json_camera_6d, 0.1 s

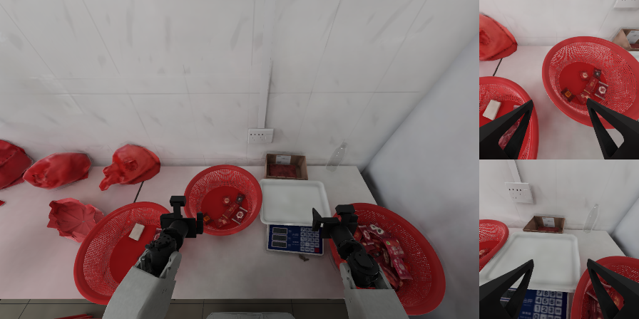R 313 185 651, 1 -47 88, 100 -2 -3, 89. L -188 201 656, 0 -16 99, 100 0 0, 89. Base. Camera 820, 0 -66 -75
{"right": {"position": [0.313, 0.185, 0.651], "rotation": [-0.033, -0.880, -0.474, 0.999, -0.024, -0.026], "gripper": 0.089}, "left": {"position": [-0.188, 0.201, 0.656], "rotation": [-0.003, -0.987, -0.163, 1.000, -0.002, -0.004], "gripper": 0.089}, "base": [0.000, 0.000, 0.000]}

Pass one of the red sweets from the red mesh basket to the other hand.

{"right": {"position": [0.314, 0.185, 0.651], "rotation": [-0.033, -0.880, -0.474, 0.999, -0.023, -0.027], "gripper": 0.089}, "left": {"position": [-0.188, 0.201, 0.656], "rotation": [-0.003, -0.987, -0.163, 1.000, -0.002, -0.004], "gripper": 0.089}, "base": [0.009, -0.002, -0.001]}
